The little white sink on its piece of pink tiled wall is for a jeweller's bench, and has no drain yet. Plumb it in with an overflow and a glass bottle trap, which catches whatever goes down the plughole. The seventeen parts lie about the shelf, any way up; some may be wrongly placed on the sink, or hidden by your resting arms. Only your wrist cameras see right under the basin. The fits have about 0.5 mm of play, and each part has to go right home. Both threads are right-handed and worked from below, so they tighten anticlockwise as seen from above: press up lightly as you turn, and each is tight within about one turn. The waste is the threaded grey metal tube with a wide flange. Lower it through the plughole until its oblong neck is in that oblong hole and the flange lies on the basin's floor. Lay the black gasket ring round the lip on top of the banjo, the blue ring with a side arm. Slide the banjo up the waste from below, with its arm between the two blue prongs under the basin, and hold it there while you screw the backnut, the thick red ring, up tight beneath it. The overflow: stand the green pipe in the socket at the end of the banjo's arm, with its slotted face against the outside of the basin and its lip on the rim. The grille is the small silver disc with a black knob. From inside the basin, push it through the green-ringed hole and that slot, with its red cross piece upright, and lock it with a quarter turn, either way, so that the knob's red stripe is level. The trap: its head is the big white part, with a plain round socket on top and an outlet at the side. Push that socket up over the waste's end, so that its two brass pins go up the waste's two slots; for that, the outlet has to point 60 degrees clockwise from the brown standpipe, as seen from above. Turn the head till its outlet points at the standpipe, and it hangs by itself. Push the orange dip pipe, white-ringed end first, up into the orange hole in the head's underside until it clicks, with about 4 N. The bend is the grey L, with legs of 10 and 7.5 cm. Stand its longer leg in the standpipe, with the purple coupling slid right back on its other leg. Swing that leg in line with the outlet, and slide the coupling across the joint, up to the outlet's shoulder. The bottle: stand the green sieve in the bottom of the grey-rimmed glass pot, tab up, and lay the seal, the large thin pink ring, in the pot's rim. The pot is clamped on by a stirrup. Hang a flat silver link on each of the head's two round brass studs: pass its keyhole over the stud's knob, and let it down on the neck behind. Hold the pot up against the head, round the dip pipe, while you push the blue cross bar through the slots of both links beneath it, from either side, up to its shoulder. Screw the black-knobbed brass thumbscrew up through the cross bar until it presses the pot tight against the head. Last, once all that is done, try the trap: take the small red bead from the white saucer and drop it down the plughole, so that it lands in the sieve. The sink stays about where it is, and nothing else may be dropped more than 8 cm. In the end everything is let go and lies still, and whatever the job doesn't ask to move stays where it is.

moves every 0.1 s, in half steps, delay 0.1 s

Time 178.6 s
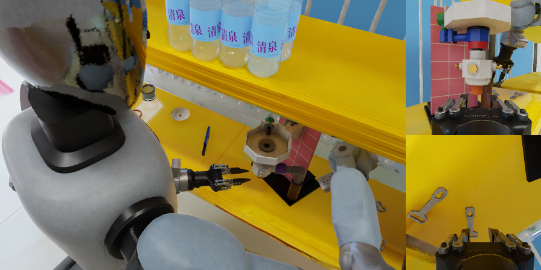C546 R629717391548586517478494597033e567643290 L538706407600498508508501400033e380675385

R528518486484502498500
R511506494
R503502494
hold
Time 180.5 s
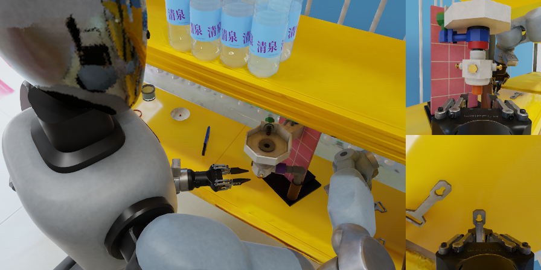C546 R637731389549586510479501598014e565645301 L538706407600498508508501400033e380675385

R497500503500500500495
R497502503500500500495
R499484504
R499466504
R503442503
R506428500
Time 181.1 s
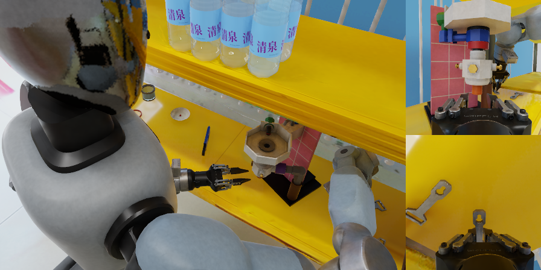C546 R636727389549587510479501598014e566644300 L538706407600498508508501400033e380675385

R504452504
R501480507
hold
hold
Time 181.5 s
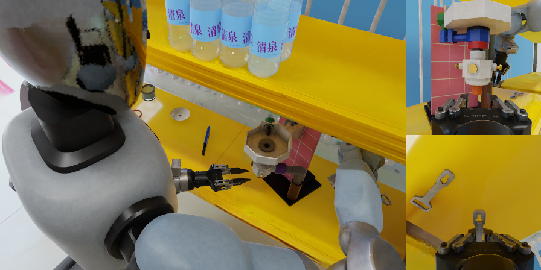C546 R637720390549586510479500598014e567642298 L538706407600498508508501400033e380675384

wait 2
R480490491507504510490 L501504496511500503500
R461482483513508518490 L503508489524500507500
R439468470521516530504 L504514482538500513491
R417464470527520538500 L504518476548500517491
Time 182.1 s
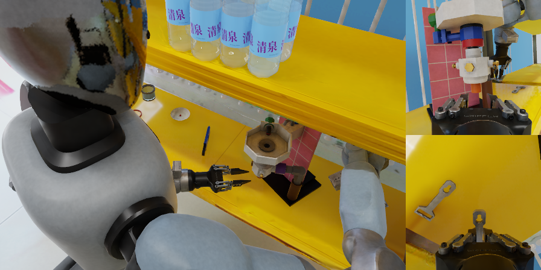C546 R628718386537592515486489598014e567642290 L539708405600502509508520402031e380675384

R407460468532524544490 L504518476549500519493
R398462471534526548490 L504516476548502517500
R400466472532526550504 L504512482538502513500
R403470478534526551500 L503510489527500510500
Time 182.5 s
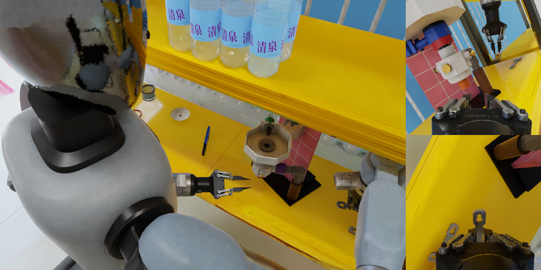C546 R607711380507594533513466593014e564644273 L539712401599512511503552415025e379675384

R407478482534528551490 L503504494513500504500
R412482485534528551490e465506416 L501498496
R414486492534526551504e460510425
R419490495531528551500
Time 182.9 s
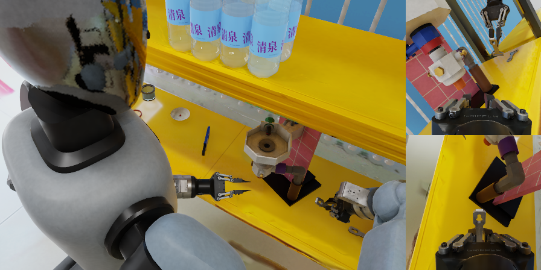C546 R587706378481580557546455577014e557647257 L539713401598513512502557418025e379675384

R421496505532528553490
R425500509532528553490
R429506514532528553504
R432508519532526553500
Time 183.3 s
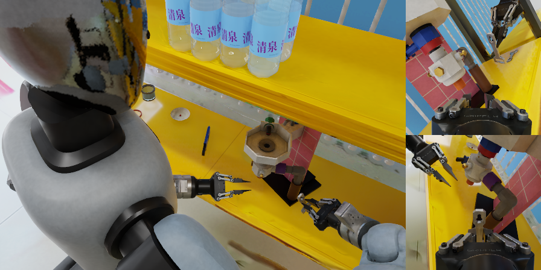C546 R571704381469552580576463554014e545653247 L539713401598513511502557418025e379675384

R435512528532526553490
R440516534532528553490e417572504
R447520538531528554504e409578519
R452520542531528554500
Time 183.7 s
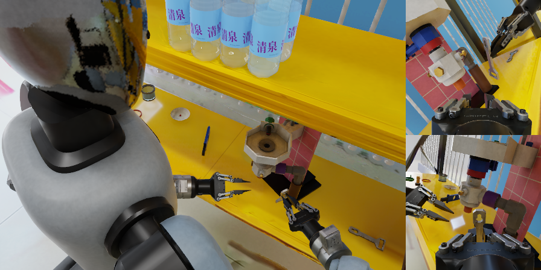C546 R558705389472518594594487531014e531665247 L539713401598513511502557418025e379675384

R464522541528524545490
R470524538525520540490
R481520530518516530504
R486518523511512523500
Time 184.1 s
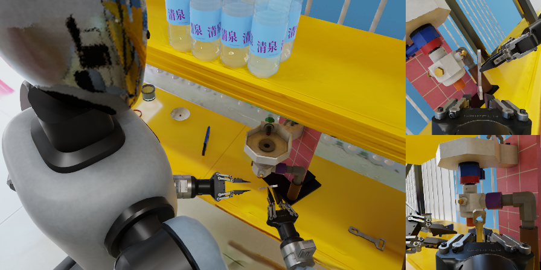C546 R551708397484493599598510516014e518676253 L539713401598513511502557418025e379675384

R497508511506508511490
R500504503
R504502499500500500504
hold
